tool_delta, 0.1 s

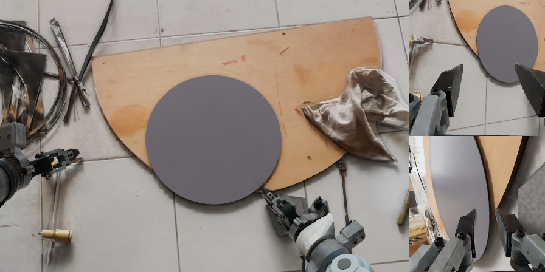R 138 1301 280, -49 53 69, 32 85 -42, 22. L -254 1003 283, 34 83 45, 89 -43 12, 55. Camera 1331, 0 95 31, 100 0 0

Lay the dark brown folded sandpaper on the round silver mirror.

R498504497499500501500 L500500500500500500500
